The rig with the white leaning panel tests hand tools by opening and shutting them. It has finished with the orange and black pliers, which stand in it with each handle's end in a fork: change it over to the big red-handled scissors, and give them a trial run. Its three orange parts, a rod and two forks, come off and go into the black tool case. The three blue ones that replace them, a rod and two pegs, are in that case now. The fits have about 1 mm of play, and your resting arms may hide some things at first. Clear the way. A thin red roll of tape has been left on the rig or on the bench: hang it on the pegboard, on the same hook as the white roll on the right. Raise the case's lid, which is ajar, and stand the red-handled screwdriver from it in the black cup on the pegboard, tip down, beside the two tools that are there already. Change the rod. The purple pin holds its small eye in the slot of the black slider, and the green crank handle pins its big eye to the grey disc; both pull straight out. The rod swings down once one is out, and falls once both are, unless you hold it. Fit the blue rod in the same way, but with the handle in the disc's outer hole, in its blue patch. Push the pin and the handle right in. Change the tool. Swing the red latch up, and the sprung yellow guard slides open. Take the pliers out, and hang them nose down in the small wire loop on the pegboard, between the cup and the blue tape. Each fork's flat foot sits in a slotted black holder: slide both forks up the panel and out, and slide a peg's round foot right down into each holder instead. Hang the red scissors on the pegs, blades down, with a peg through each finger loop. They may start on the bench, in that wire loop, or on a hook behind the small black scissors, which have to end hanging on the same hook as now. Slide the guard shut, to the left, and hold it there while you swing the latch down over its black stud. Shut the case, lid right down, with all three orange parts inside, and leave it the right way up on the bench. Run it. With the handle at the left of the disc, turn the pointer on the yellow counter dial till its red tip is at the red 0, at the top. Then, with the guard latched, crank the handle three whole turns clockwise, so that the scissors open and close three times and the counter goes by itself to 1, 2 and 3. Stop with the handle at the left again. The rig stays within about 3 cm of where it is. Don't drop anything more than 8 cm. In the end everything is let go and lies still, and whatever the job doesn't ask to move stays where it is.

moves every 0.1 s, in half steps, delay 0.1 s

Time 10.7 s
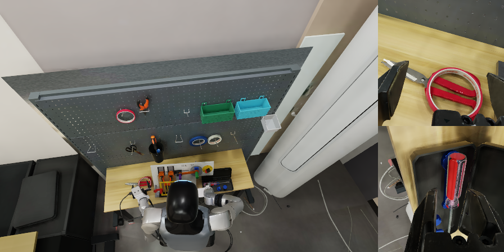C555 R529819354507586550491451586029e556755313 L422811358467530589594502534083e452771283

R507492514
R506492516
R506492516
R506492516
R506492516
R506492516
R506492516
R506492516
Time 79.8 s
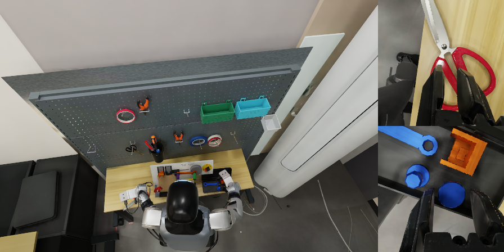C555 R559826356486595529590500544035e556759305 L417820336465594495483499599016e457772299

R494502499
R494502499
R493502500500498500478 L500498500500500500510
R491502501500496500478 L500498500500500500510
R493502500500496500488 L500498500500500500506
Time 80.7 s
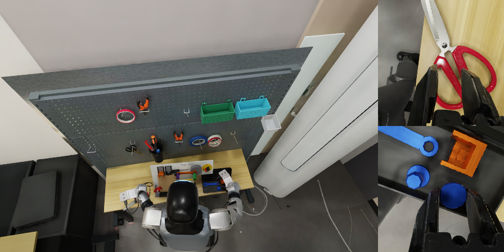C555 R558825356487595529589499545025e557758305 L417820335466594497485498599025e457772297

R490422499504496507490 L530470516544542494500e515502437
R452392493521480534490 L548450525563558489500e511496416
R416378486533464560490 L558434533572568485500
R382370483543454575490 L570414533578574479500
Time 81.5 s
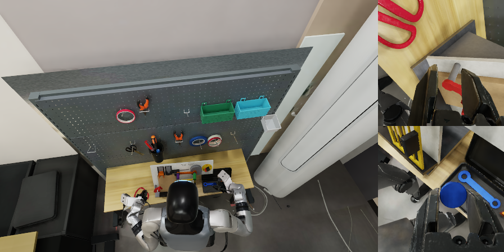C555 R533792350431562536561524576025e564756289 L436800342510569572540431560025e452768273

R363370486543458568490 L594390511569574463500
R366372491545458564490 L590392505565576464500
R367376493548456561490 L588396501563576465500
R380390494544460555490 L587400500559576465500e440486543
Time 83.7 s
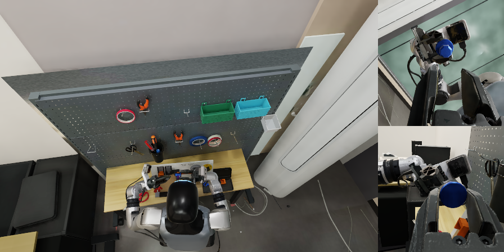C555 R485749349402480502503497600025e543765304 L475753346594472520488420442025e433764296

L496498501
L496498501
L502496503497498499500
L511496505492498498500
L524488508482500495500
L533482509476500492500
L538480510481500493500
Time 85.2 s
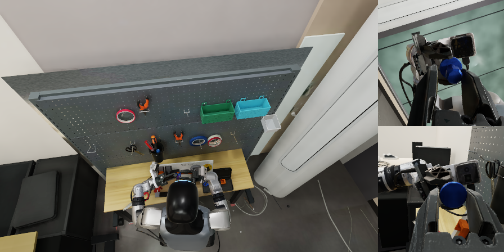C555 R485749349402480502502497600025e542765304 L486750349593474525487411456025e438767298

L499494498
L499494498
L499494498
L499494498
L499494498
L499494498
L498494501
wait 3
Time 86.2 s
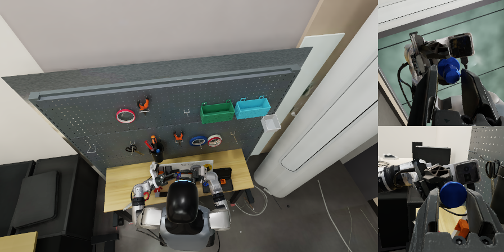C555 R485749349402480502502497600025e542765304 L486750349593473525486412455025e438767298

L498498501501500502481
L498498501502502503481
L498498501502502503490
L500500500502502503492
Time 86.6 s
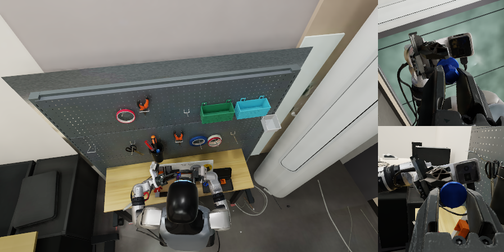C555 R485749349402480502503497600025e542765304 L486749349593473525487412455015e438766299

L500502500501500502492
L500502500501500502492
R501502497500500500514
R502500499500500500511
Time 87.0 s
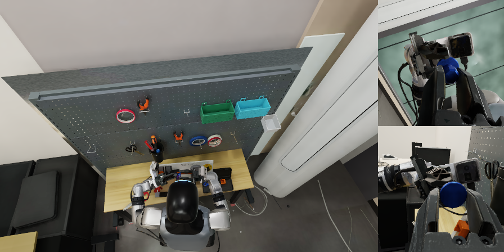C555 R485749349402480502503497600026e542765304 L486749349593474524487412454015e438766299

R500500500500500500508
L500500500
L487502502
L475502502500500500490
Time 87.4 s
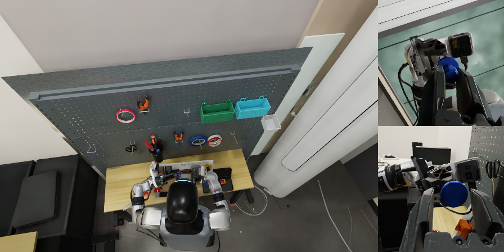C555 R485749348402480502502497600035e542765304 L486749349593474524487412454015e437766299

L443514505506490506490
L419524509513478513490e456474467
R494504502504504492500 L387538515526450535490e455470434
R489508502507506486500 L371544519537430552490
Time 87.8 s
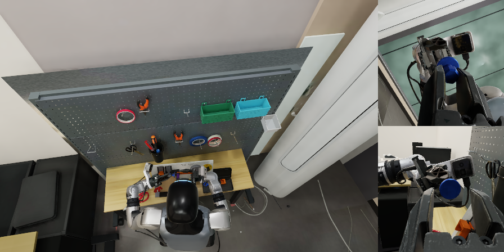C555 R484749348402480502502497600035e543765304 L475753349593478530496414450015e433763294

R477520506515514466500 L362542520543418565490
R468532510520522451500e526490507 L357536524544418569490
R453544512532532433500 L366532523541424564490
R444554513540536423500 L375532519536430558490
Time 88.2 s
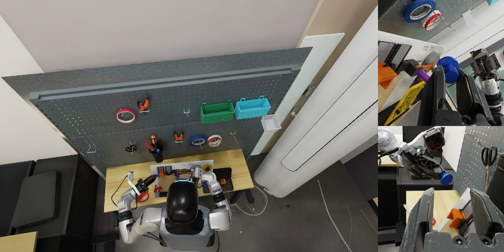C555 R480752350400500509509487599035e544764305 L453761352575498567548433443015e431761280

R439564517553538421500 L398528513528444549490
R443576523561540423500 L410528510521452542490
R448584527572534435500 L434522506513466530490
R450584526580528444500 L451520502507474522490
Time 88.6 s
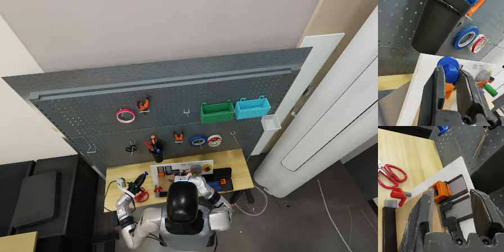C555 R469764352413536535514451586035e543762310 L437765355550500587579459454015e436763276

R461578521578520455500 L471512500503486512490
R468566517573514461500 L483508499500492507490
R479548512559510470500 L489506498
R484536508550508474500 L491506497
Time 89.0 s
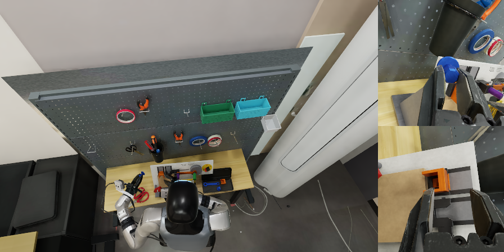C555 R462777355428537559504418556035e537763311 L433767355544500590585466459015e437763275

R492520506537506483500 L493506497
R496512505527506487500 L493506497
R499502506517504493500 L493506497
R501496504511502498500 L493504497
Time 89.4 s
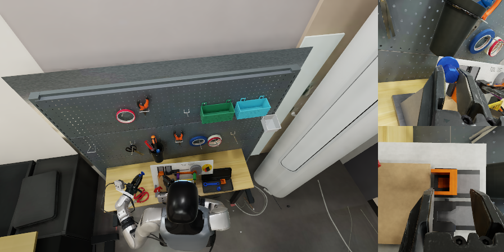C555 R460781356434532568496408540035e534764311 L433767355543500590585466459015e437763275

R501494504 L493504497
R501494504 L493506497
R501494504 L493506497
R499494503 L493506497
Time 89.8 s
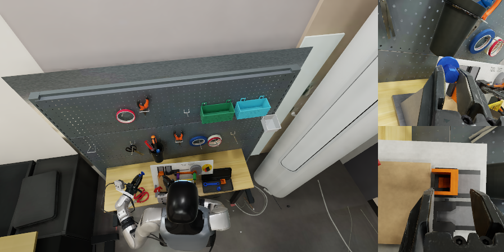C555 R460781356434531568495408538035e533764311 L433767355543500590585466459015e437763275

R501494504 L493506497
R501494504 L493506497
R501494504 L493504497
R501494504 L496504498
R499494503 L496502498
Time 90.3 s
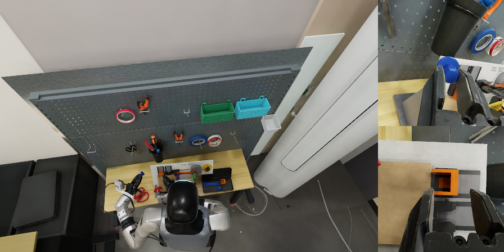C555 R460781356434531568495407538035e533764311 L433767355543501590585467460015e437763275

R501494502 L496502498
R501496502 L496502498
L499504498
L499504498
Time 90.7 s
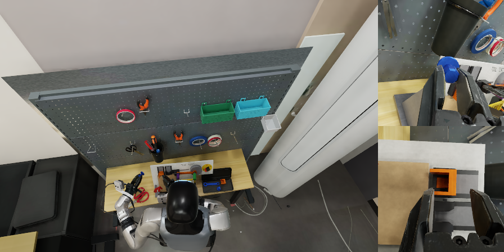C555 R460781356434530569495407536035e533764311 L433767355543501590585467460015e437763275

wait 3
R494500509498502501483
R488502515498502501483
R481508525498500501490
R476514528
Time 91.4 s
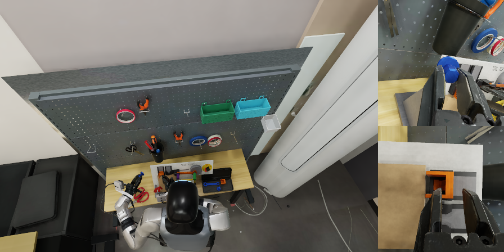C555 R459781358434529569496407536019e532763311 L432767355542502591586467461015e437763275

R478514524
R485514520
R493510512
R496504505
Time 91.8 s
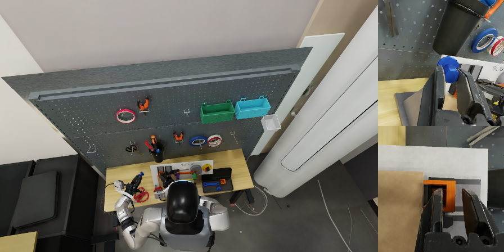C555 R456782361434529569496407536019e528762313 L432767355542502591586467461015e437763275

hold
hold
hold
R497500502500500500481
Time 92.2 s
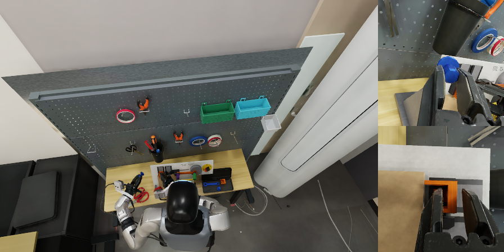C555 R456783362434530569496407536019e528762313 L432767355542502591586467461015e437763275

R496502501499498498481
R497502499499498498492
R500502500499498498492
R499490503500500500492
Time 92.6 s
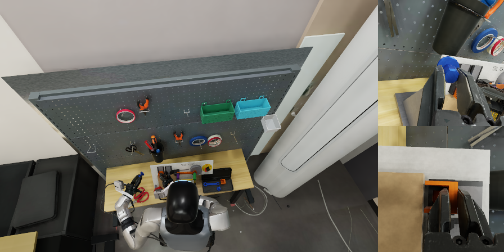C555 R455783362434530569496407536008e527762314 L432767355542502591586467461015e437763275

R498480508
R499466513
R498458516
R498456516
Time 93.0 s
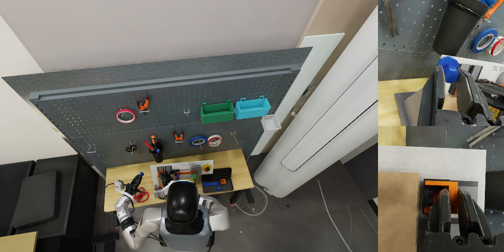C555 R455780363434531569495407538008e527761315 L432767355542502591586467461015e437763275

R499466513
R501480509
R503492508
R536472478499502513492
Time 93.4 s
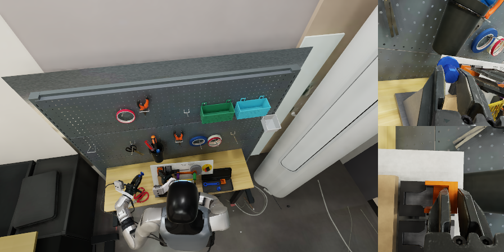C555 R454775364434530568496407537008e528760316 L432767355542502591586467461015e437763275

R567446453495504525492
R611432447488510544492
R629430455485514556492
R649454463476528557492 L509504503501496509490
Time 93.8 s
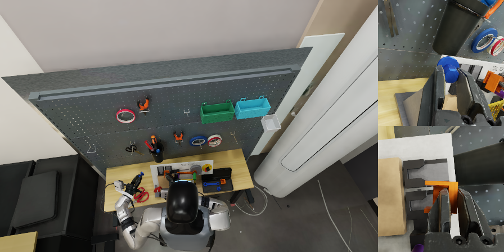C555 R469770358433525570512411543008e540763308 L432767355542502591586467461015e438763275

R646466460472534555492 L520508508499490517490
R646494462467544548492 L552514516496480541490
R647514469466550542492 L576518524495474561490
R644538478463558539492 L598518528501470574490
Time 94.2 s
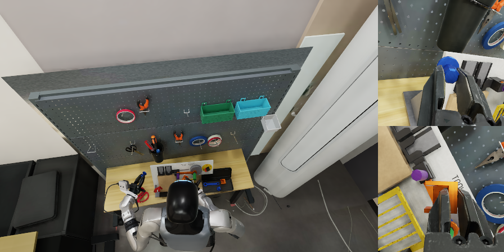C555 R496770350446522581548429552008e556761286 L437770357533509594593478469015e442765273

R644556488463562534492 L605518528506468578490
R639574503465566533492 L594518521514472568490
R640590512464568529492 L580514516520480559490
R637600524462568530492 L560510510520490540490
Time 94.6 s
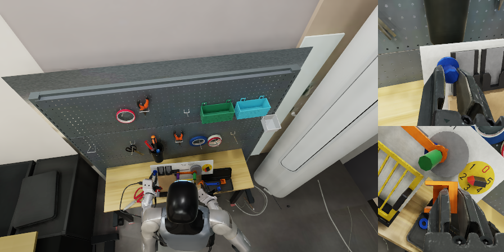C555 R521780349474533591579453540008e558756270 L452774361508515599597520489015e453767270

R637608528461568531492 L547512505515496526490
R635612532456568535492 L530506502508500512490
R634614531451566535492 L520502501505502504490
R621604522450560536492 L514500503
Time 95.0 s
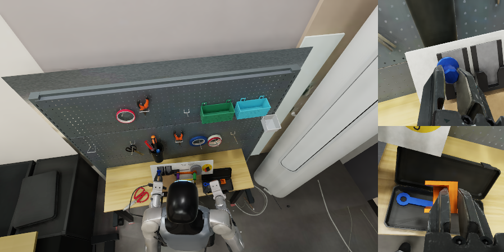C555 R544796356502550587597477511008e553760274 L456776361501508600593536496015e457767270

R611596515450554536492 L511500502
R592578501453544531492 L511500502
R579564495457538526492 L511500502
R556546487467526520492 L511500502
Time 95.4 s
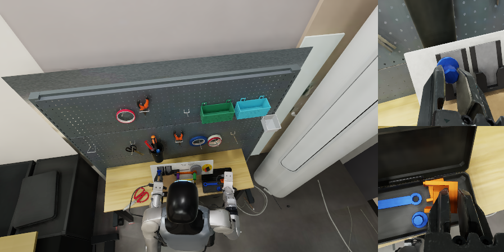C555 R561810362515572568599495484008e552764287 L457776362501508600593536496015e457767270

R544534487476520514492 L511500502
R525520488486510507492 L511500502
R514508493492504503492 L510500501
R508502494 L509500499
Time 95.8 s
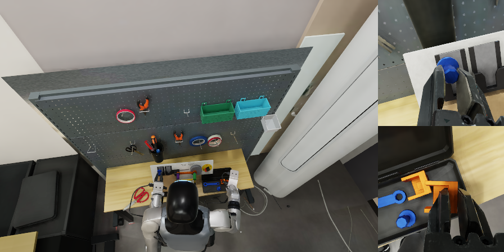C555 R567815361515581557596500474008e553763293 L457776362502507600593536496015e457767270

R508498497 L506500501
R509498499 L504500499
R507498500
R509498499
R507498500
R507498500
R507498500
R507496500
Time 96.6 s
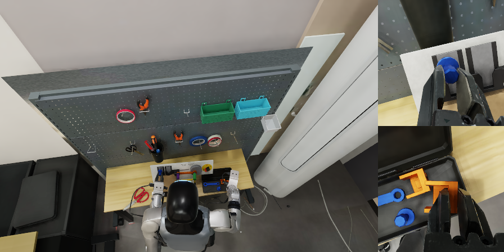C555 R567816360515581556596500474008e553763293 L458776362502507600593536495015e457767270

R507496500
R507496500
R507498500 L502504506
R509500499 L502506511
R506504498 L502510518
R506506498500502500492 L501512519499502498490
R508508497 L501512519
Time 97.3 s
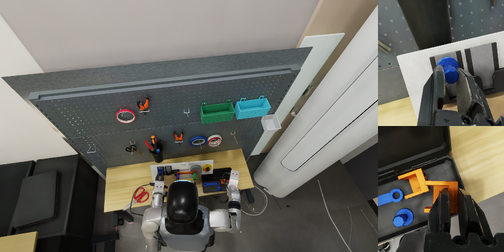C555 R567816360515581556596501473008e553763293 L458776364502507600593536495015e457768272

R506508498 L499512517
R504512499 L498508511
R502514499 L497504507
R499522498 L497514499
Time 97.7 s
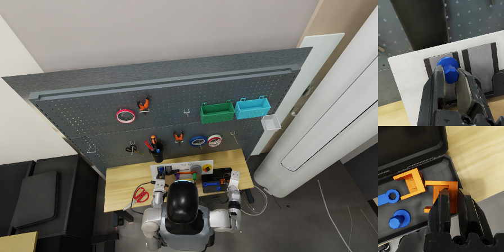C555 R568818360516581556596501472008e553763294 L459778366504507600593535494015e457769274

R497526499 L498524494
R497528499 L499532491
R499528498 L498536489
R499526498 L497536488
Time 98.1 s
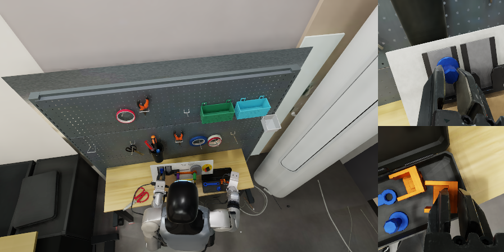C555 R568822360516581556596501472008e552764295 L460780365504505600593535494015e456769274

R501524497 L497536488
R499520498 L498534487
R499518498 L499530488
R499512498 L500518493
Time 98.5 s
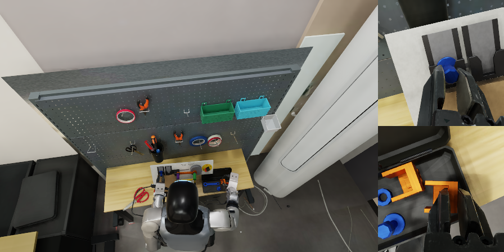C555 R568825360516581556596501472008e551764296 L459784363503506600593535495015e456769273

R501506497 L501510497
R498506494 L501510497
R497506495 L501510497
R498506494 L501510497
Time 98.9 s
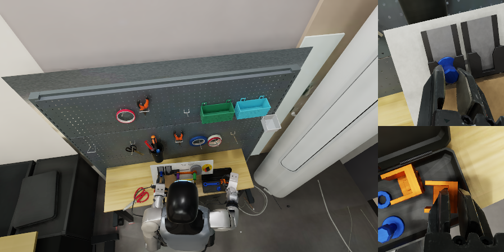C555 R568825361516581557596501472008e551764297 L459785363503505600593535496015e456769273

R498506494 L501508497
R498506494 L501508497
R498506494 L499508498
R498506494 L499508498
R498506494 L499508498
R498506494 L499508498
R498504494 L499508498
R498504494 L499508498
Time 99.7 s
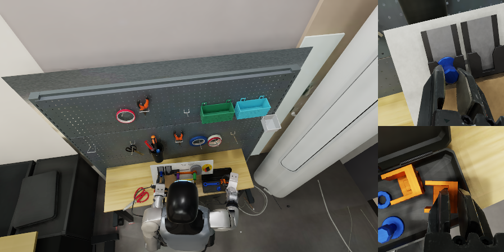C555 R568825361516580557596501472008e551764297 L459785363503505600593535495015e456769273

R498504494 L499508498
R498504494 L500506500
R498504494 L500506500
R499504496 L499506498
R499504496 L499506498
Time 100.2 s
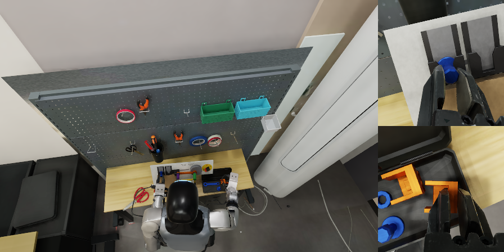C555 R568825361516580557596500472008e551764297 L459785363503505600594535495015e456769273

R499502496498500501521 L500506500497500499516
R499500496498500501521 L500506500497500499516
R500498500500500500516 L500502500500498500512
R503492508 L499490503
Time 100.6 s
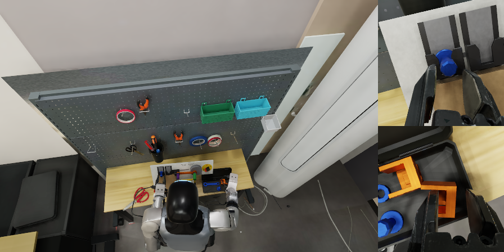C555 R568827359515582555596500473027e551764296 L459787362503508600594535494028e456768273

R501482502 L499490491
R498470494 L499488481
R481460486498486501500 L490486463498504501500
R469454487491472501500 L482484452494508502500
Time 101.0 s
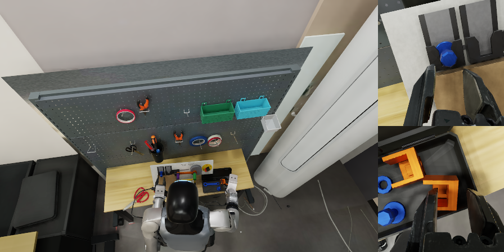C555 R566825356514583554597500474028e552764294 L458788359503510599593535493029e455767271

R448460487481452501500 L442510457464520507500
R425474485473438503500 L408536470437530513500
R426488487478450503500 L382566475419532519500
R435494489485468503500 L382586471412526520500
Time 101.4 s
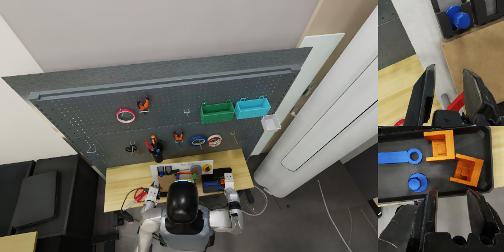C555 R558820353500589545600499502028e556762292 L449794351518538591588536468029e445762267

R451496495495486503500 L388590469414518522500
R467494501 L392592464412514523500
R483492507 L409576465421508522500
R494494509 L424566466427506520500
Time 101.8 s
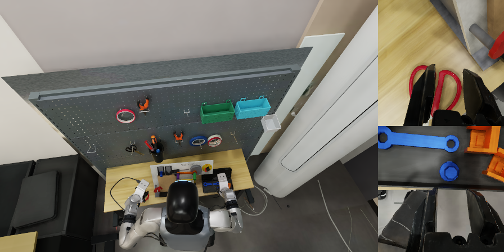C555 R550820350494592539599501512028e556762293 L432809346521580555576522439029e429757277

R498494511 L441550470443504519500
R499494510 L444538475453504520500
R501492512 L458524480468502517500
R501492512 L464512490478500514500
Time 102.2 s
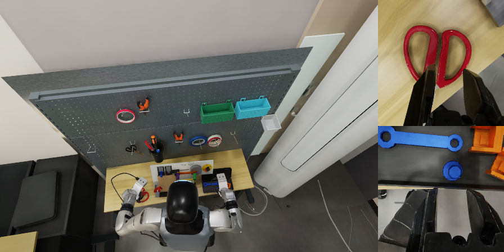C555 R549820350494592539599501513028e555762293 L425818340516596523571505430029e424755289

R502492511 L474502498492500510500
R501492512506502501500 L479494509500500507500
R501492512506502501500 L483490514503498505500
R501492512506502501500 L484490516506498506500
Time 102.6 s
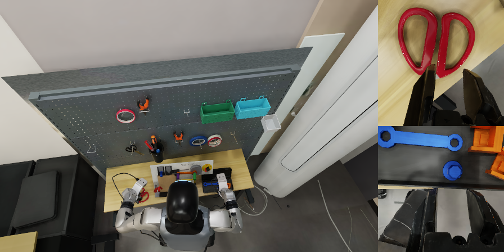C555 R549821350494592539599501513028e555762293 L423820337513598514571501429029e423754292

R501492512 L483488518506498506500
R501492512 L483488518506498506500
R502494511 L485488517506500506500
R501496509 L485488517506500506500
